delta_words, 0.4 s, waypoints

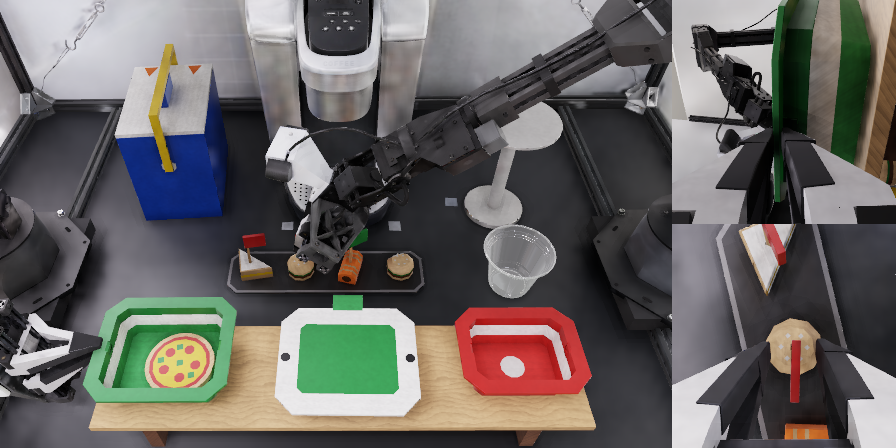R -47 591 513, -55 82 13, 22 -1 98, 25. L -266 538 324, 98 -18 3, 17 98 1, 4. Camera 668, -1 74 68, 100 1 0

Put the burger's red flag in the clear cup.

R right 1 down 1 tipaway 0 close 25 L right 0 tipaway 0 open 22
